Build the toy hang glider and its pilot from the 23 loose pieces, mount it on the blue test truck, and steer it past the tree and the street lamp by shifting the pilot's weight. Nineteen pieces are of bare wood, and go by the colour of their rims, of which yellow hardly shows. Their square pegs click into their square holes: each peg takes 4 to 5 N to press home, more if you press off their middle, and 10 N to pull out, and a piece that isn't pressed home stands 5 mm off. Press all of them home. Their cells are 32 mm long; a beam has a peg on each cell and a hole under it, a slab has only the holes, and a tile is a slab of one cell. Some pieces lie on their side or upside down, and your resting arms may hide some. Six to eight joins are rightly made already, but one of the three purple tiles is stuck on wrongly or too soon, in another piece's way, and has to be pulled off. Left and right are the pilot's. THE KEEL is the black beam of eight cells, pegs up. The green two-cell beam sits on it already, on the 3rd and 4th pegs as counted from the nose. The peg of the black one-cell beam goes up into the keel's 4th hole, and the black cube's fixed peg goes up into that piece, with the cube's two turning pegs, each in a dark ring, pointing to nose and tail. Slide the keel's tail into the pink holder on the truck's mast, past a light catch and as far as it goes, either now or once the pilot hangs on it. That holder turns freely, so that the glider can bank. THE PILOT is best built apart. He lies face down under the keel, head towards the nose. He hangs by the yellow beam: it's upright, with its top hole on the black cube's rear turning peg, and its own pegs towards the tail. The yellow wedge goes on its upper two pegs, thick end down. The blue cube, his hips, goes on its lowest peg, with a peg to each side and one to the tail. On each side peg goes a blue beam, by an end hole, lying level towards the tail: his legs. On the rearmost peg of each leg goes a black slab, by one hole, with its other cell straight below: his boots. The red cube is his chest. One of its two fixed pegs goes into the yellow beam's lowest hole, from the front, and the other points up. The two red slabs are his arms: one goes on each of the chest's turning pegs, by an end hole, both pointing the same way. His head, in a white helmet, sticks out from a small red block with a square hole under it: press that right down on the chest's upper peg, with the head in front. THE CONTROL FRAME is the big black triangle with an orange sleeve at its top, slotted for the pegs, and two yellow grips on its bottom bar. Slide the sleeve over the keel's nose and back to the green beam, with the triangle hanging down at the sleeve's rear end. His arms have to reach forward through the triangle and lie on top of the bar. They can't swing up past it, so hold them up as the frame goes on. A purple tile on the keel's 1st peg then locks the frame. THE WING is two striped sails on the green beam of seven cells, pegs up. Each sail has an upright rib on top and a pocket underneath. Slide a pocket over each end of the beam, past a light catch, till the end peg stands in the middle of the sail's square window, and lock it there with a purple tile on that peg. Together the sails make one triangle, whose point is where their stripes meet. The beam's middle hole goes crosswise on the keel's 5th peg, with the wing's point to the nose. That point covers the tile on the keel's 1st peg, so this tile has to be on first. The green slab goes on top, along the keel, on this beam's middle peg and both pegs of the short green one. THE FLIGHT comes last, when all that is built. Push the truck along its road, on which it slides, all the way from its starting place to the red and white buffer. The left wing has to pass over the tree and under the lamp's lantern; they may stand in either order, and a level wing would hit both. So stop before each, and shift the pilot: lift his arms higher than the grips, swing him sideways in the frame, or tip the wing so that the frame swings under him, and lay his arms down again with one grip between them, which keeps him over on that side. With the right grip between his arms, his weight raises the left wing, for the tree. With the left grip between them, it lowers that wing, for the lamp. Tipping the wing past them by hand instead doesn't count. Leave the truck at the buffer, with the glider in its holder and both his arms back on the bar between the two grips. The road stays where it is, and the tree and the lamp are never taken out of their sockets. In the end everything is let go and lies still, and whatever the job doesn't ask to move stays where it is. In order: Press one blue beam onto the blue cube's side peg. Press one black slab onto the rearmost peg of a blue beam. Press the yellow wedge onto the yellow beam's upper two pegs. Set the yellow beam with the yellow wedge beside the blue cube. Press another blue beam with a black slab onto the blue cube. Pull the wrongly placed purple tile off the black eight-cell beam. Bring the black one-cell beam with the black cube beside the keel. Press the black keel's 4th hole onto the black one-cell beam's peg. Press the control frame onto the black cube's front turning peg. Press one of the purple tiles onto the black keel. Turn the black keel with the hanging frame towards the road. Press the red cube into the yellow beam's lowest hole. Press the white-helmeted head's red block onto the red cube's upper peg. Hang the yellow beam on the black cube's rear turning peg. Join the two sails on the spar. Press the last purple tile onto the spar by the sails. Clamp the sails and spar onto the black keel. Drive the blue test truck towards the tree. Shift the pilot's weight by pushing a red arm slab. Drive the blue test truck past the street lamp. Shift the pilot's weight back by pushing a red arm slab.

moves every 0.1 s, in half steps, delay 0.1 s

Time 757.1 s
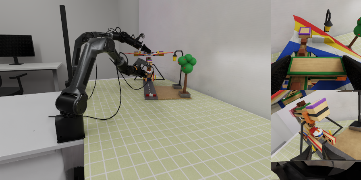C517 R512548519548520586576538448024 L526515543588547496496499400095

R492490508 L502504500
R492490506 L500490500
R492490506 L500484500
R492490504 L500484500
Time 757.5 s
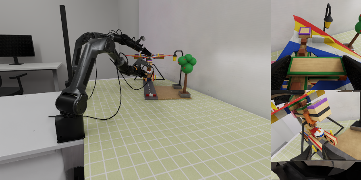C517 R511548519547519586577539449024 L527519543588548496495499400095

R494492504 L498486500
R494492504 L498486500
R494492504 L500484500
R492492504 L500484500
R492492504 L498484500
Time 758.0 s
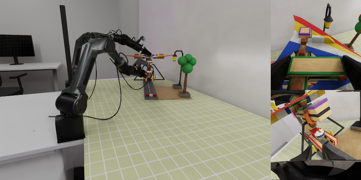C517 R511548519547519586577539449024 L527519543588547496495499400095

R494492504 L498484500
R494494504 L498484500
R494494504 L498484500
R494494504 L498484500
R494494504 L500486498
R496494502 L500486498
R496496502 L500488498
R498496500 L500488498
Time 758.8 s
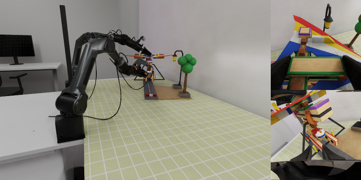C517 R511547520547518587577539450024 L527519543588547495495499400095

L500488498
L500488500
L500488500
L500488498
L500488498
L500488498
L500488500
L500488500
L500488498
L500488498
L500488498
L500488498
L498490500500498496490
L496494504498498492490
L496494504498498494490
L496494502
